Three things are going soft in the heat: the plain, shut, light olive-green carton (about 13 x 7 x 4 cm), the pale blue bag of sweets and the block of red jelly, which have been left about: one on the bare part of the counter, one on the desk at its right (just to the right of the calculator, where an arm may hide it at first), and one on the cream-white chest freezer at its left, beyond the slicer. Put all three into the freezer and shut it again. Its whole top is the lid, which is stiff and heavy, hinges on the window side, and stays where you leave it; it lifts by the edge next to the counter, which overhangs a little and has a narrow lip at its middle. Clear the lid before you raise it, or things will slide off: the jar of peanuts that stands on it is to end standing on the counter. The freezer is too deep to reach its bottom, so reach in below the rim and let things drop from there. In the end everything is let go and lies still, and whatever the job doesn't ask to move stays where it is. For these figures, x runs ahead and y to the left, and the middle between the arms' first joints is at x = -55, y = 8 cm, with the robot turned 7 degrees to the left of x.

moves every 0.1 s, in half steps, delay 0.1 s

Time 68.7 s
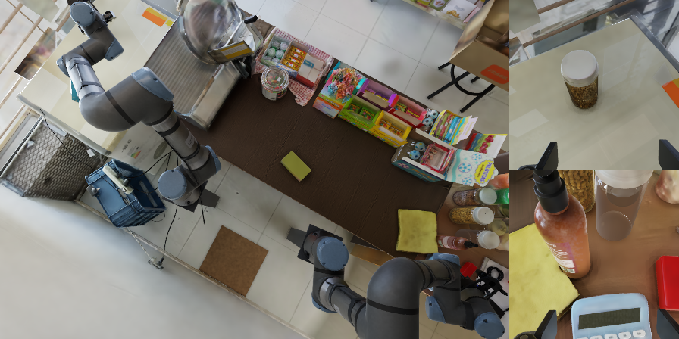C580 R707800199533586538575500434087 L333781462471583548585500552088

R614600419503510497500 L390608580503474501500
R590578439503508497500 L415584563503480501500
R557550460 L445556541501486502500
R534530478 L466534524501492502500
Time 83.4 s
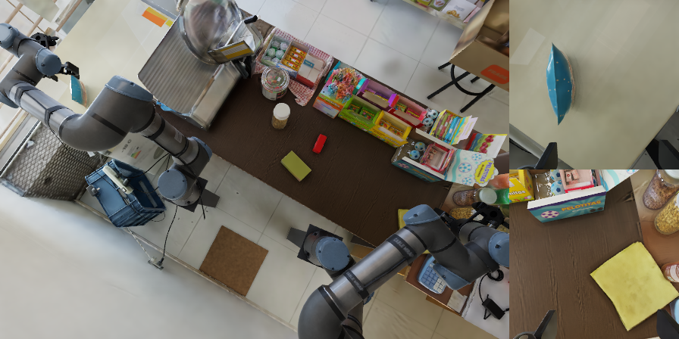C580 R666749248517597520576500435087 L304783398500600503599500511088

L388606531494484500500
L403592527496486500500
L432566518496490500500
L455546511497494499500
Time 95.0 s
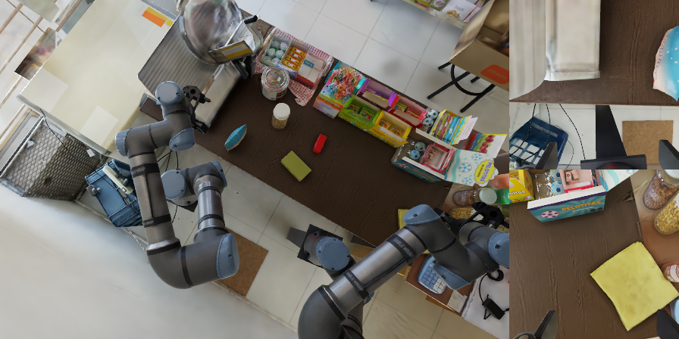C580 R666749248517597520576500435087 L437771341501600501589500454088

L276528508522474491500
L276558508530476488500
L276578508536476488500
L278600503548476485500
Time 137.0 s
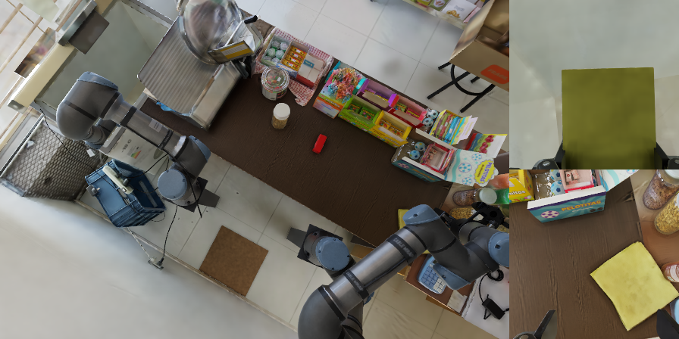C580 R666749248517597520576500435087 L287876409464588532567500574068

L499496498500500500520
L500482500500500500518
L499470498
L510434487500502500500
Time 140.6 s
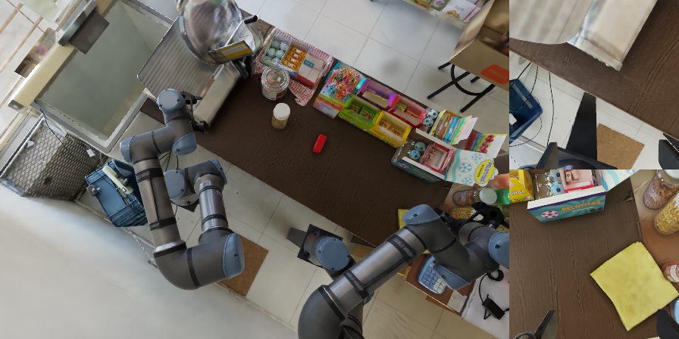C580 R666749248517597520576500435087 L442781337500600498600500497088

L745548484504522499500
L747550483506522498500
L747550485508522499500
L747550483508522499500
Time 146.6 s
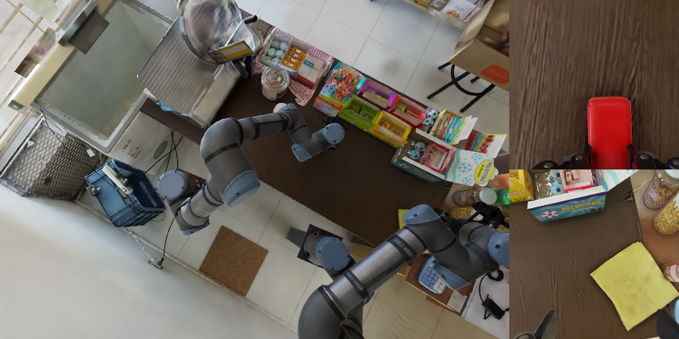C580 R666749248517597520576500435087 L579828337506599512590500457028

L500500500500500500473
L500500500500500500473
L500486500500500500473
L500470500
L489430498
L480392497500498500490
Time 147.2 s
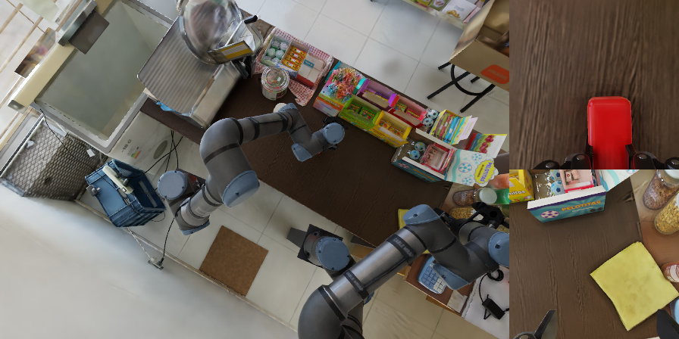C580 R666749248517597520576500435087 L579827337505599512590500457027

L446356493498494501490
L415330490496488501490
L377324488494484502490
L346326485491480504490
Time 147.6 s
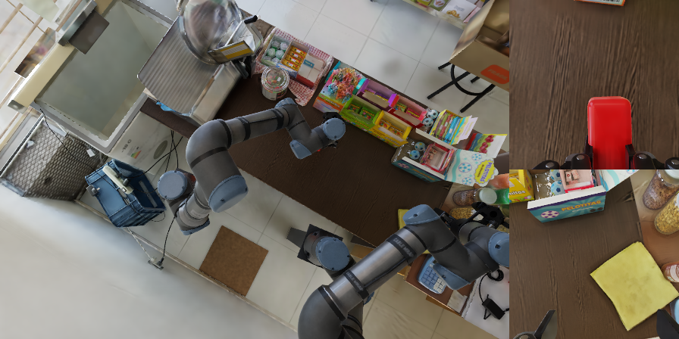C580 R666749248517597520576500435087 L574811337505599512591500459027

L320344485491476504490
L300360484489474504490
L283382484489472504490
L273400486488472503490
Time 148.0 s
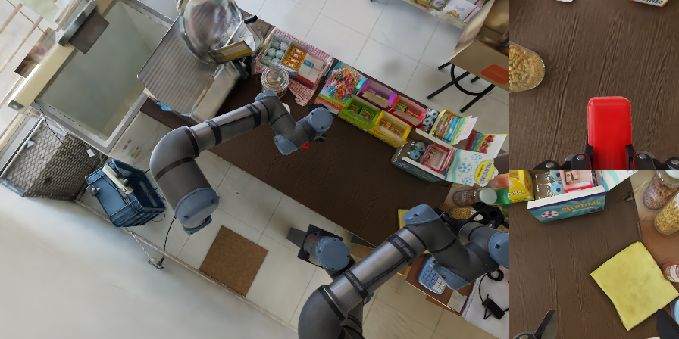C580 R666749248517597520576500435087 L553791335503600508594500467027

L265420487488470503490
L259434489488470503490
L255448489488470503490
L253456489490470502490
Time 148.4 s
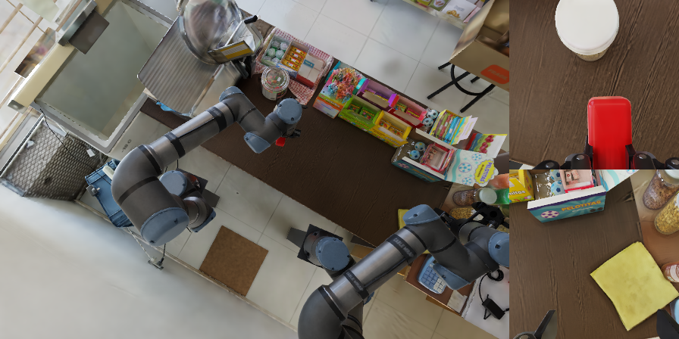C580 R666749248517597520576500435087 L525780334501600504598500479027

L253464489490468502490
L253470489490468502490
L253476489489468500490
L254482491489468500490
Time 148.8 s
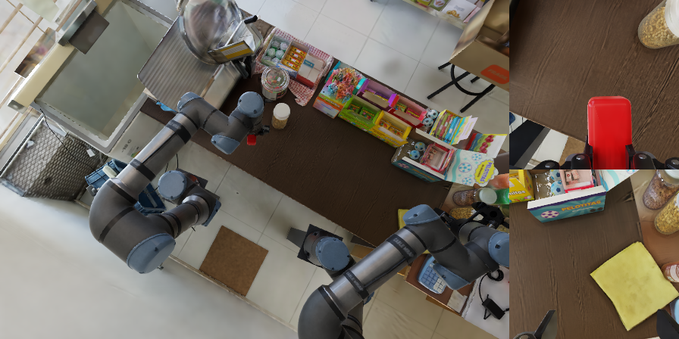C580 R666749248517597520576500435087 L495775334500600499600500492027

L254486491491468499490
L254488491491468499490
L256492492494468500490
L257496494496468500490
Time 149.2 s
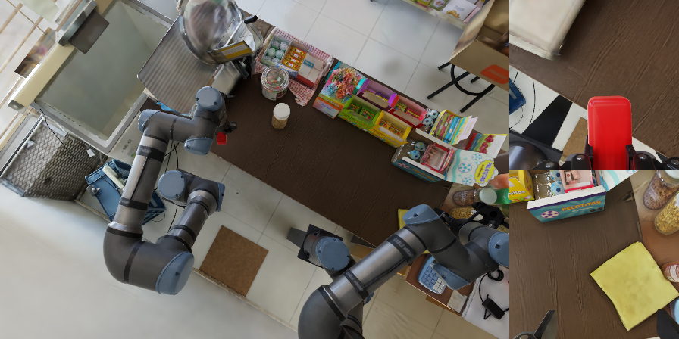C580 R666749248517597520576500435087 L465772334500600495600500505027

L259500498500468500490
L261506504502468499490
L262512512507468502490
L260520519510468503490
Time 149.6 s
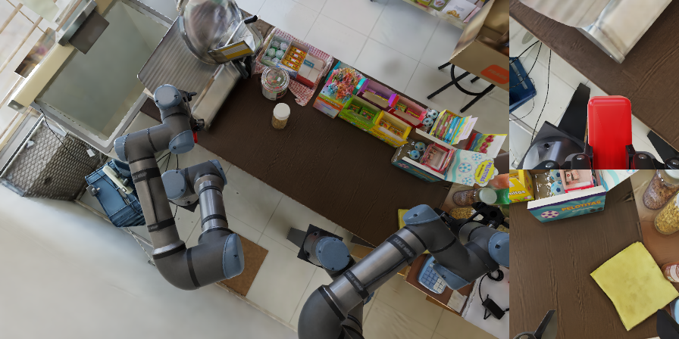C580 R666749248517597520576500435087 L436772335501600495598500519027

L258528530515468505490
L256534540518470508490
L258544550523470508490
L260552557523472510490
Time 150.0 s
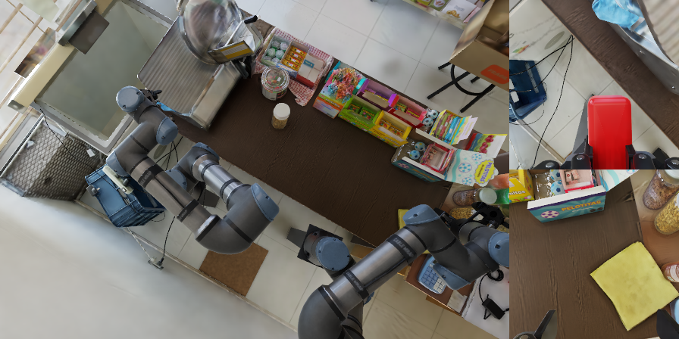C580 R666749248517597520576500435087 L407775339500600501595500532027

L266564566526472511490
L271574573526472511490
L278588581526472511490
L285600587524474512490
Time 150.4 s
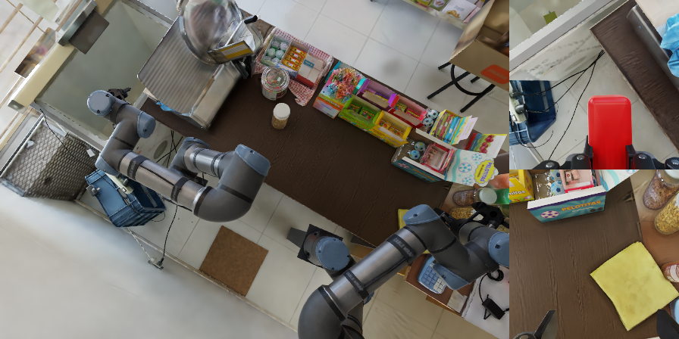C580 R666749248517597520576500435087 L379781347495599511590500543027

L296614593524474512490
L306626597522474513490
L318638601520476514490
L327648607520476514490
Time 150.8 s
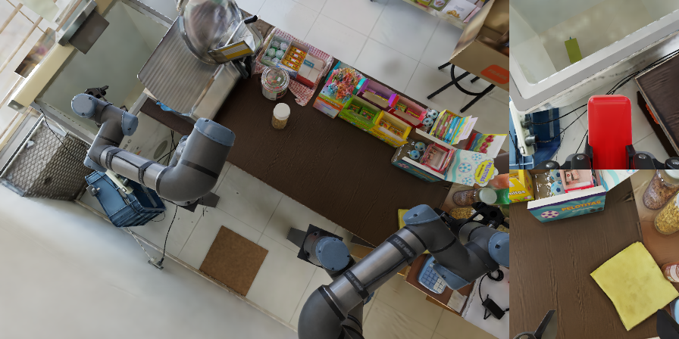C580 R666749248517597520576500435087 L354794358488597520585500552027

L337658609518478514490
L344664611518478512490
L351668612518478512490
L355672613516480513490
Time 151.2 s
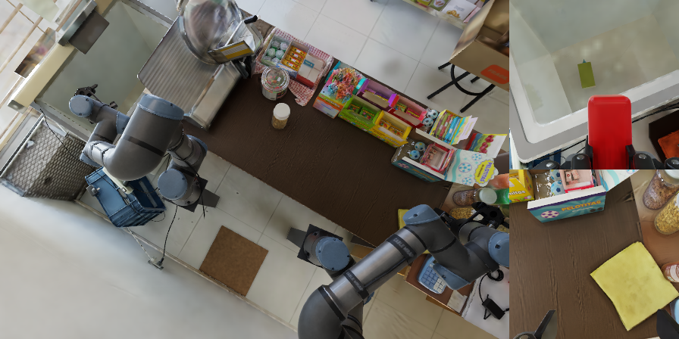C580 R666749248517597520576500435087 L333812371480595526580500560027

L360678613515480511490
L364680613513480512490
L368684612513480512490
L370686613513482512490
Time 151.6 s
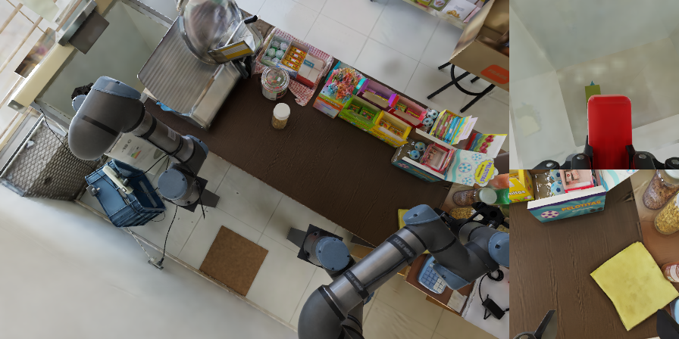C580 R666749248517597520576500435087 L315833384473592530574500567027

L374690612511484511490
L376690611510484509490
L389680600507488508490
L399670589505490507490
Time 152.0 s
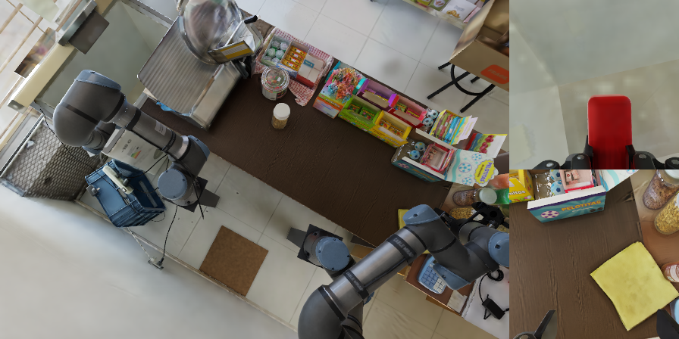C580 R666749248517597520576500435087 L300855398467589532569500572027

L422638569503494503490
L441608553
L464570534
L479542519
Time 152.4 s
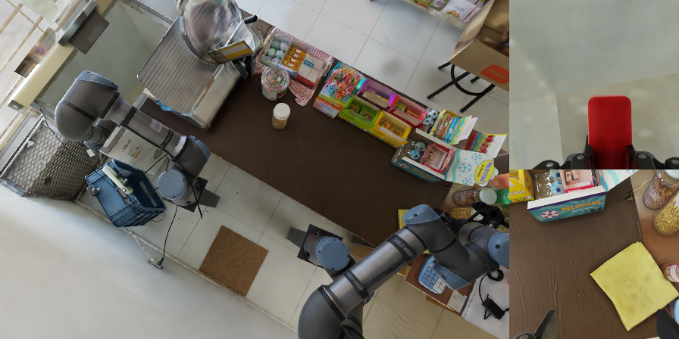C580 R666749248517597520576500435087 L289872407464588532567500574027

L489524511
L496512506
L499508503
L501504502
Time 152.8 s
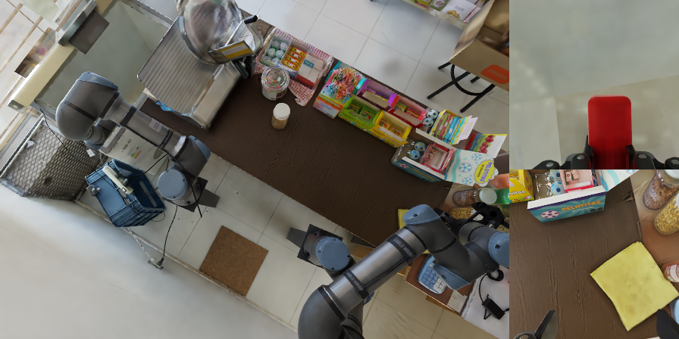C580 R666749248517597520576500435087 L287876409464588532567500574027

hold
hold
hold
hold
L502498499500500500540
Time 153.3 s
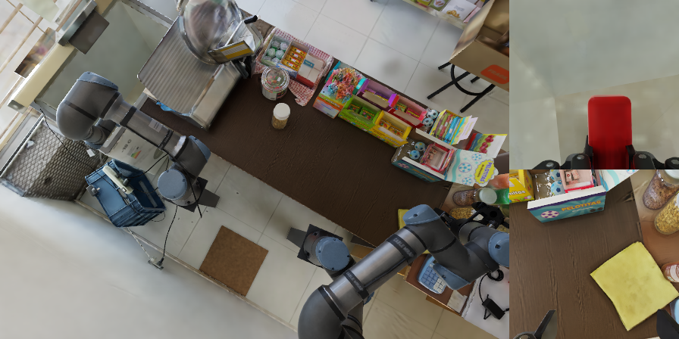C580 R666749248517597520576500435087 L287876409464588532567500574027

L502496499500500500540
L500496500500500500540
L500494500501500502540
L500482500501500502540
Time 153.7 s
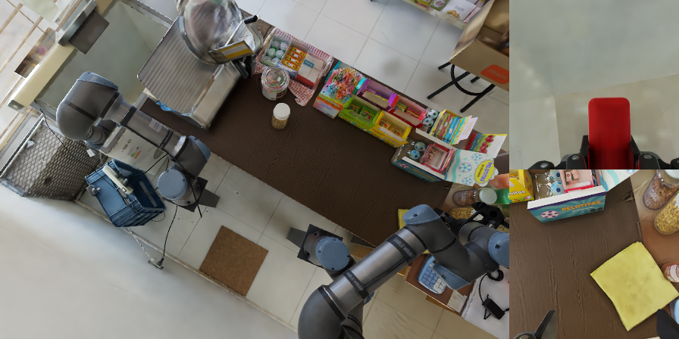C580 R666749248517597520576500435087 L287876409465588532567500574041

L499470498501500502539
L508432488503500503524
L515398477504498505521
L534360455508496510516
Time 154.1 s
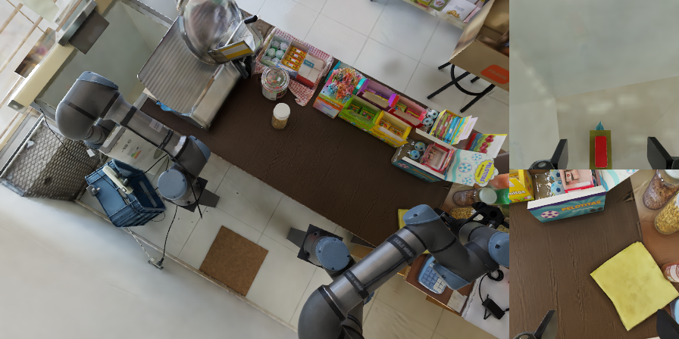C580 R666749248517597520576500435087 L288872408464587533567500574078

L547330434512496515500
L562310418515494518500
L570300406519492521500
L576294399520492522500
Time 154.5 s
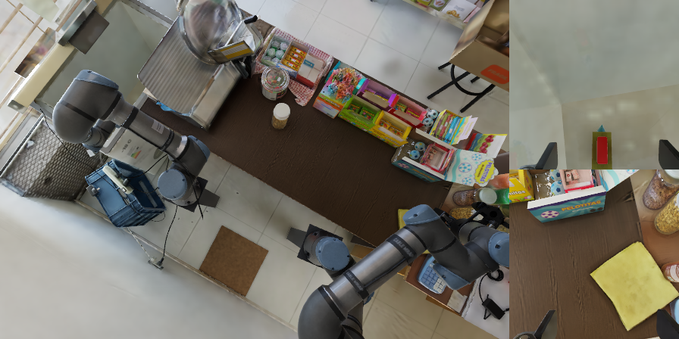C580 R666749248517597520576500435087 L293853402459584536565500576088

L579292396520492522500
L578290397520492522500
L576288397518492523500
L571284401517492521500
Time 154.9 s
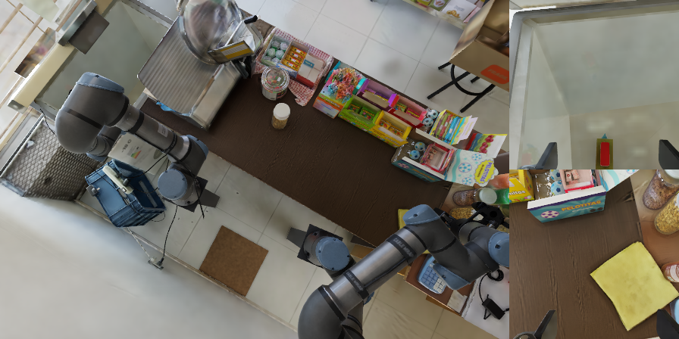C580 R666749248517597520576500435087 L302828389450576541563500578088

L568282405514490520500
L560278412512490515500
L551276418509490512500
L536270432505490507500
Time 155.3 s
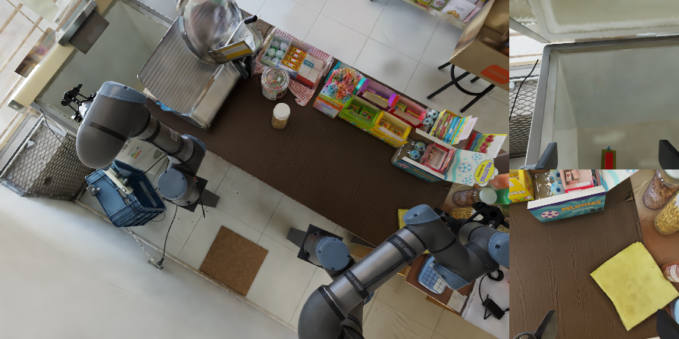C580 R666749248517597520576500435087 L309801378442569543560500580088

L521266444501492502500
L498264467495492493500
L477260485490492487500
L452270508484492476500
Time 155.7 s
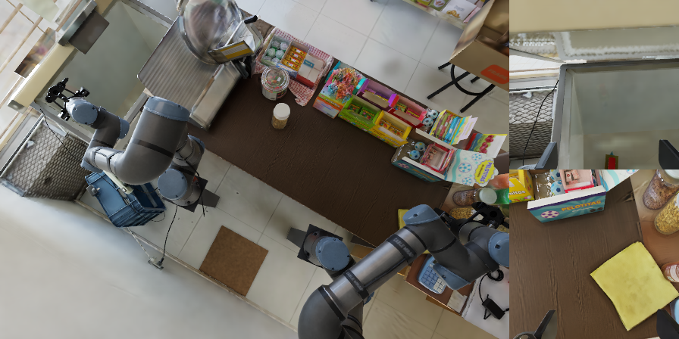C580 R666749248517597520576500435087 L312773372440568541557500582088

L432278529479492468500
L415302551473494459500
L399324565468496452500
L389370578466496447500
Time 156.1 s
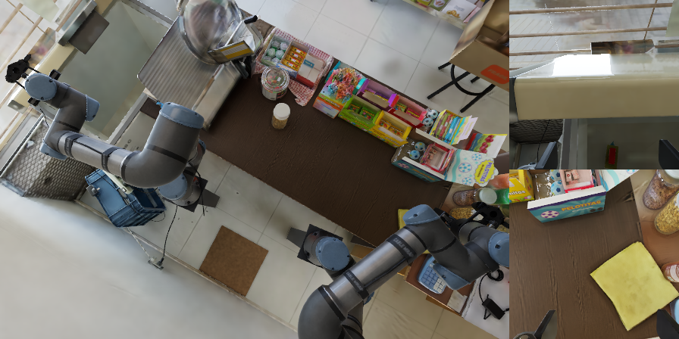C580 R666749248517597520576500435087 L304747374448578534554500584088

L382408587462498442500
L382480589461498440500
L387540589461500438500
L414596570467500449500
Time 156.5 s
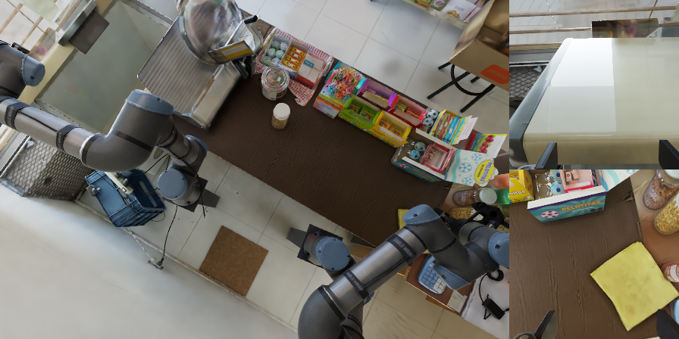C580 R666749248517597520576500435087 L290735384467592521553500585088

L439634552472500457500
L467628530483500472500
L486610514489500483500
L496576506494500491500
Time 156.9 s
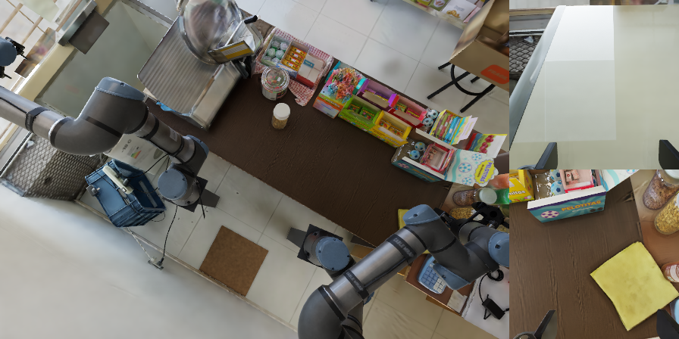C580 R666749248517597520576500435087 L281747391485598509553500585088

L501548502
L500528500
L500516500
L498510501
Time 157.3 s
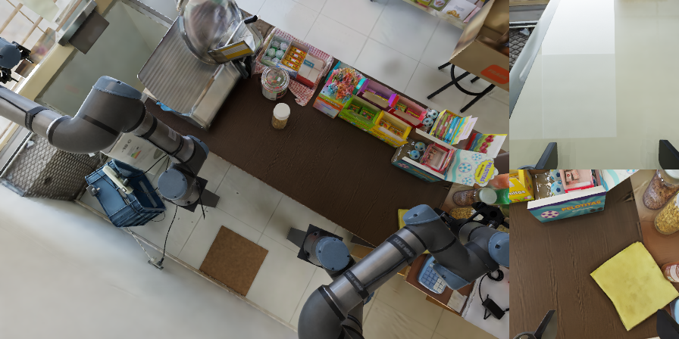C580 R666749248517597520576500435087 L281754391488599508553500585088

L498506501
L498504501
hold
hold
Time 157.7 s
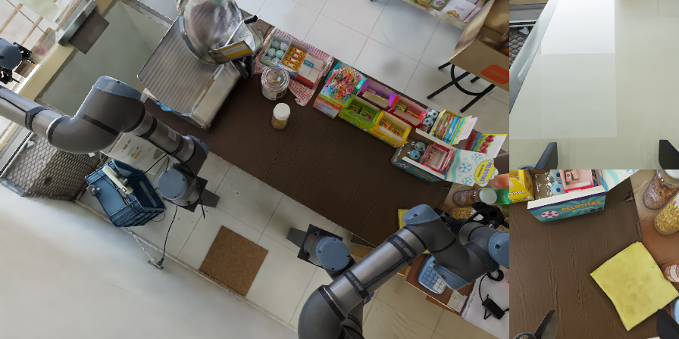C580 R666749248517597520576500435087 L281755391488599507553500585088

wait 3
L504500499
L507504495
L509508494
L510510494
L510510494
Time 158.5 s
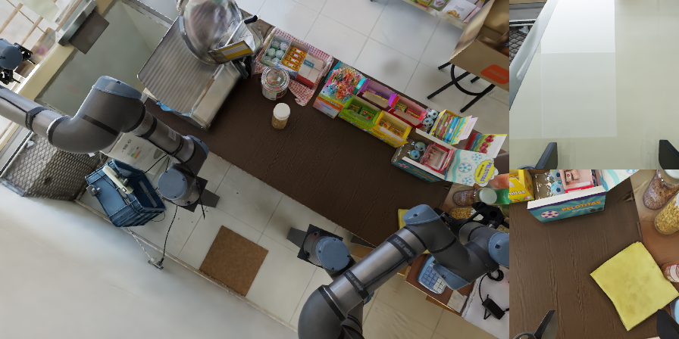C580 R666749248517597520576500435087 L282756391488599507553500585088

L510510494
L510510494
L510510494
L513512490
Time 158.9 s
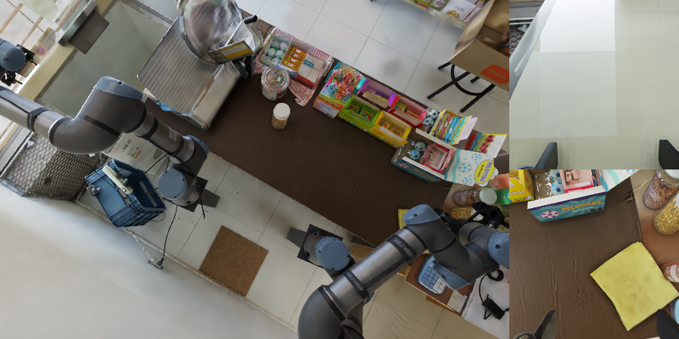C580 R666749248517597520576500435087 L283757391488599507553500585088

L517514489
L522520485
L527526481
L532534479
